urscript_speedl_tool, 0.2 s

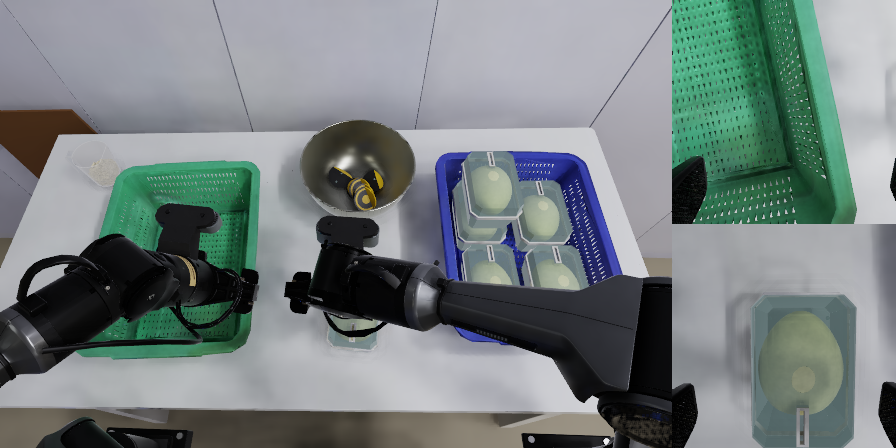R -6 602 217, 1 97 26, 99 1 -11, 98. L -191 558 225, 6 95 32, 98 0 -19, 99. Camera 728, -3 87 50, 100 4 0

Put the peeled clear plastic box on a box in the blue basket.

speedl(in_tool([-0.026, 0.002, -0.005, -0.02, -0.01, 0.06]), a=5) # right
rq_move(0) # right
speedl(in_tool([0.000, 0.000, 0.000, 0.00, 0.00, 0.00]), a=5) # left
rq_move(1) # left
